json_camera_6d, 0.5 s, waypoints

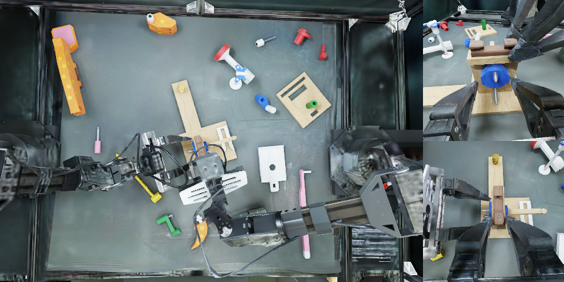R -20 41 726, -27 -63 72, 95 -30 9, 20. L -53 24 774, 90 -27 35, 30 95 -3, 50. Camera 846, 6 -5 -100
{"right": {"position": [-0.020, 0.041, 0.726], "rotation": [-0.162, -0.711, -0.684, 0.949, -0.303, 0.090], "gripper": 0.020}, "left": {"position": [-0.053, 0.024, 0.774], "rotation": [0.324, -0.129, -0.937, 0.297, 0.954, -0.029], "gripper": 0.050}}

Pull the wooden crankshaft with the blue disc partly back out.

{"right": {"position": [-0.022, 0.039, 0.737], "rotation": [-0.167, -0.713, -0.681, 0.952, -0.296, 0.075], "gripper": 0.000}, "left": {"position": [-0.053, 0.025, 0.774], "rotation": [0.325, -0.125, -0.938, 0.291, 0.956, -0.026], "gripper": 0.000}}
